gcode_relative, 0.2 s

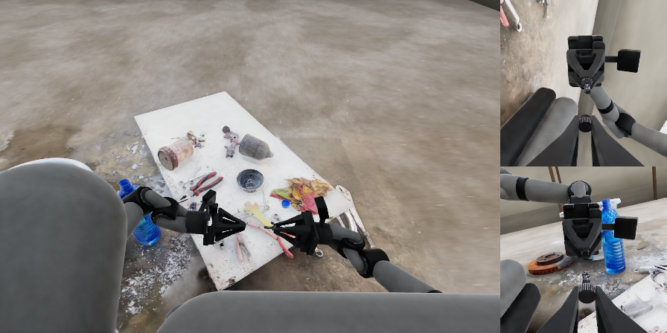R 403 -18 198, 2 99 14, 98 1 -21, 13. L 403 79 209, 0 -99 -14, 17 -13 98, 10. Base. Camera 64 58 767, 71 0 -71, 1 -100 1

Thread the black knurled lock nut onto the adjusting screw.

T1 G91 G1 X0.5 Y8.8 Z0.1 A0.0 B0.0 C0.0 S0.0
T2 G91 G1 X0.0 Y0.0 Z0.0 A0.0 B0.0 C0.0 S0.0
